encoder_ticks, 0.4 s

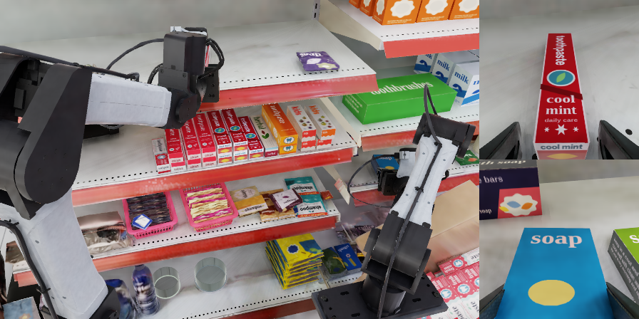R joints -46 167 75 73 -34 -9, 438 -543 -138, 95 -17 -26, -19 -98 -3, 61. L joints -35 90 58 15 -21 -6, 428 -1 235, 94 -23 -27, -24 -97 0, 55. Camera -304 86 605, 76 -19 -63, -24 -97 0
1529,3947,2900,2884,1665,1950,61,1645,3076,2711,2223,1811,1980,55

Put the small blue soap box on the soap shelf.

1544,3969,2932,2878,1695,1955,56,1647,3098,2714,2238,1812,1980,50
